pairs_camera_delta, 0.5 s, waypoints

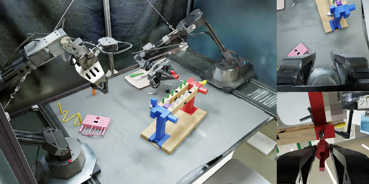R 169 -73 1079, 75 44 -49, 65 -57 49, 22. L -117 -13 768, 38 56 74, 54 52 -67, 29. Camera 755, 0 -80 -60

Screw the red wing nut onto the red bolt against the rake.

R: position x=-2 y=+10 z=+4 rotation rx=-1.1 ry=+1.6 rz=-1.9 grip=-21 | L: position x=-1 y=+0 z=-1 rotation rx=+0.0 ry=+0.3 rz=+0.0 grip=-1
